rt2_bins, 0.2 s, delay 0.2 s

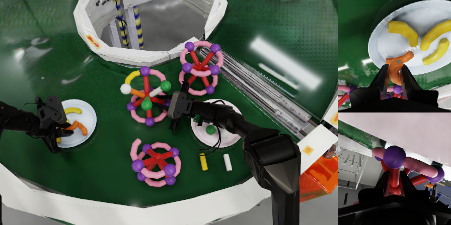R 485 -6 49, 46 83 -33, -87 34 -36, 17. L 396 283 56, 23 -45 -86, 93 37 6, 18. Camera 52 -24 838, 44 -2 -90, -6 -100 -1

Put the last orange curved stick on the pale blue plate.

0 128 128 128 128 128 128 255 129 130 133 131 126 129 157
